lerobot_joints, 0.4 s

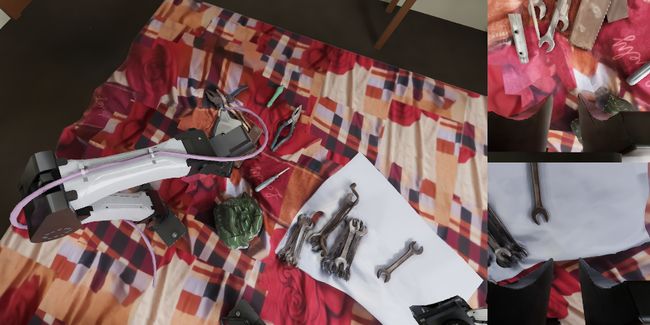R joints -31 101 85 -52 -9 -19, 336 -416 146, 40 -6 -91, -17 -98 -1, 32. L joints -16 76 50 -49 -17 -44, 239 190 95, 31 22 -93, 52 -85 -3, 32. Camera 155 4 756, 21 22 -95, 73 -68 0
{"right_j1.pos": -31.2, "right_j2.pos": 100.8, "right_j3.pos": 85.5, "right_j4.pos": -52.2, "right_j5.pos": -8.7, "right_j6.pos": -19.2, "right_grip.pos": 37, "left_j1.pos": -15.8, "left_j2.pos": 76.4, "left_j3.pos": 50.2, "left_j4.pos": -49.2, "left_j5.pos": -17.0, "left_j6.pos": -44.4, "left_grip.pos": 37}

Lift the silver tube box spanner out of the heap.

{"right_j1.pos": -31.2, "right_j2.pos": 100.8, "right_j3.pos": 85.5, "right_j4.pos": -52.2, "right_j5.pos": -8.7, "right_j6.pos": -19.2, "right_grip.pos": 37, "left_j1.pos": 5.1, "left_j2.pos": 70.4, "left_j3.pos": 40.3, "left_j4.pos": -43.2, "left_j5.pos": -9.8, "left_j6.pos": -26.4, "left_grip.pos": 38}
